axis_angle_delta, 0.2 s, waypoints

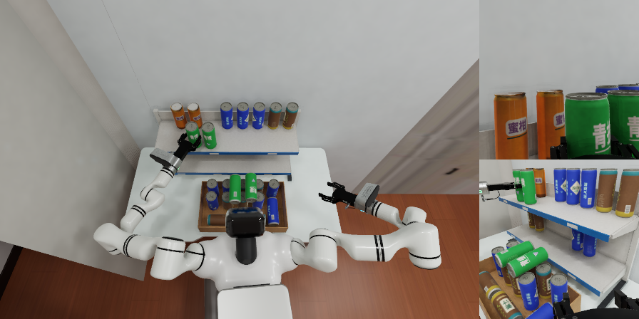R 270 -364 328, 61 61 -50, 71 -71 0, 62. L 541 210 387, 88 -47 0, -47 -88 0, 57. Camera -150 29 1319, 51 -2 -86, -5 -100 0

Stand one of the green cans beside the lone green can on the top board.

right position: 0.0 0.0 0.0; rotation: -0.84 0.48 0.26 0.1
left position: 0.0 0.0 0.0; gripper: 6.2
